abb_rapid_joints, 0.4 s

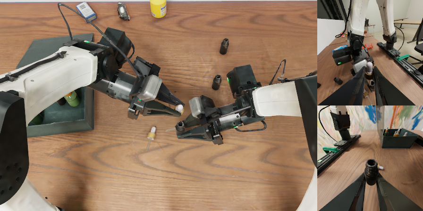R joints 15 111 48 -18 -72 -79, 247 -16 78, -20 93 -31, 98 20 -2, 22. L joints -17 102 66 -50 78 93, 250 -3 199, -29 -93 -21, -94 31 -11, 19. Camera 6 -4 711, 44 7 -90, 5 -100 -5
T_ROB_R: MoveAbsJ [15.2,111.3,47.8,-17.6,-71.7,-79.5], vmax, fine, tool0;
T_ROB_R: g_MoveTo 22.0;
T_ROB_L: MoveAbsJ [-17.5,102.2,65.8,-50.2,78.0,92.8], vmax, fine, tool0;
T_ROB_L: g_MoveTo 18.6;

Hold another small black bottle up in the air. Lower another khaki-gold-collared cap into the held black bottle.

T_ROB_R: MoveAbsJ [15.3,110.9,48.2,-18.7,-73.5,-80.5], vmax, fine, tool0;
T_ROB_R: g_MoveTo 10.4;
T_ROB_L: MoveAbsJ [-18.1,103.0,64.6,-50.8,80.4,94.3], vmax, fine, tool0;
T_ROB_L: g_MoveTo 4.2;
